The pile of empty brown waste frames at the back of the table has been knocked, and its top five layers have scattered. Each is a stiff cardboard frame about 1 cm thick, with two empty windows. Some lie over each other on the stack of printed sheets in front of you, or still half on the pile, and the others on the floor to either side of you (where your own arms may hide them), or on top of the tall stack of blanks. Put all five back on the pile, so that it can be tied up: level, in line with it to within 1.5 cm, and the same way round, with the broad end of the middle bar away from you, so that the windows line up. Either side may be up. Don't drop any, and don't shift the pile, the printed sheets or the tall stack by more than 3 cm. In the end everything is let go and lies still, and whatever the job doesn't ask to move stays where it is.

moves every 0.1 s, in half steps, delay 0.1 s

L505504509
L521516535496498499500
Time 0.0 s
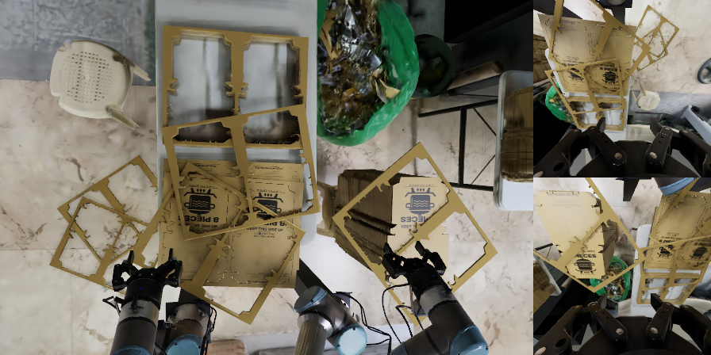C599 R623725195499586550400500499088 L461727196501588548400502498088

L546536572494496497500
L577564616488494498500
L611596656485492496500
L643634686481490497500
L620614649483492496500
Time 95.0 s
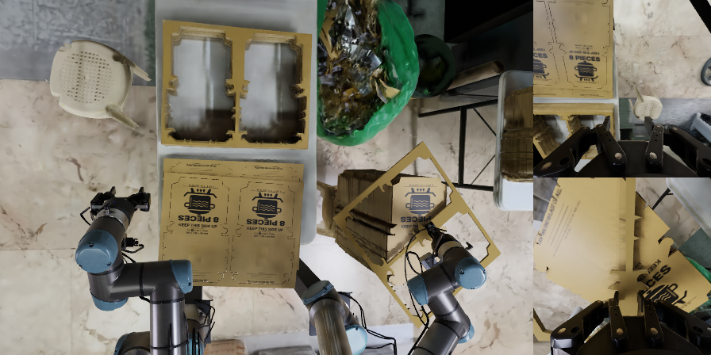C599 R683780191525595520437500578040 L440764230501594533400500503070

R502480500
R502486500
R500492500
R500494500
hold
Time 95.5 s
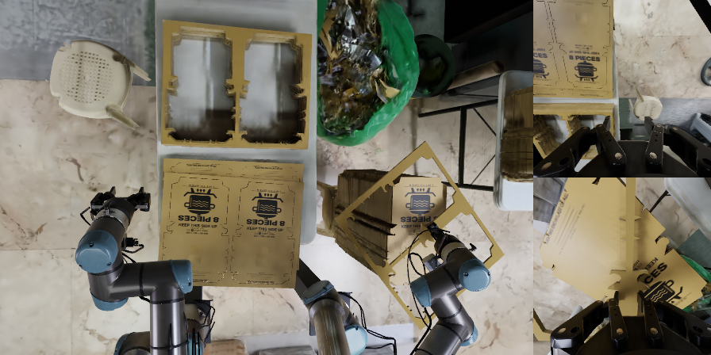C599 R683777191525595520437500578040 L440764230501594533400500503070

hold
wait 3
R495500511
R482496541500494500490
R458490587498486500490
R423484640498476500490
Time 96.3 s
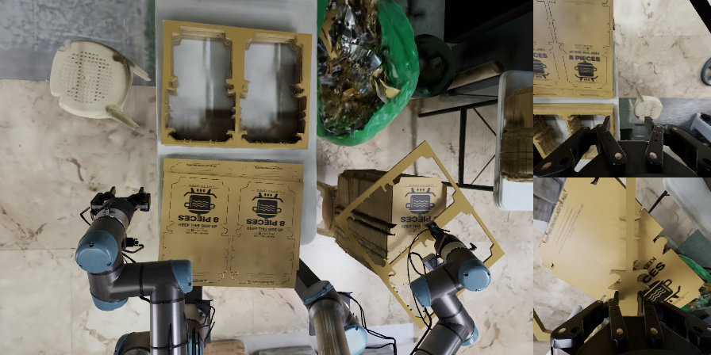C599 R682776193525594521437500577040 L440764230501594533400500503070

R381480688498468500490
R334482727498460502490
R356486686498468502490
R318490699498464502490
R280496703498462500490
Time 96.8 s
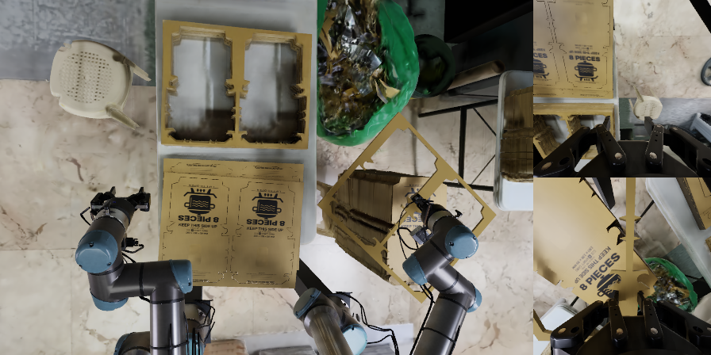C599 R666773219521595524425500566040 L440764230501594533400500503070

R316498659498470500490
R281502664500468500490
R334504614500476500490
R303508619500474500490
R285510611500472500490
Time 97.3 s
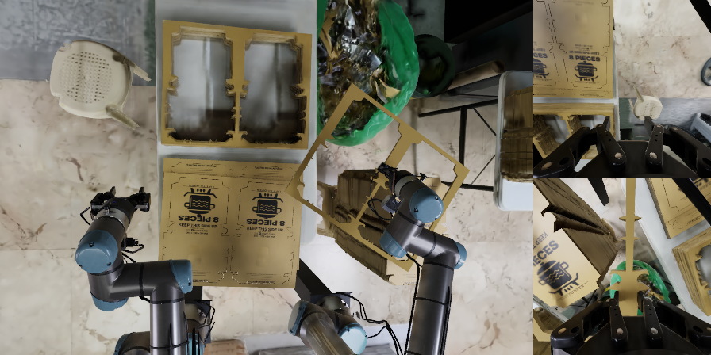C599 R637773244517595527415500553040 L440764230501594533400500503070

R282512601500474500490
R313512579500478500490
R368510553498484500490
R419508529498490500490
R458506514
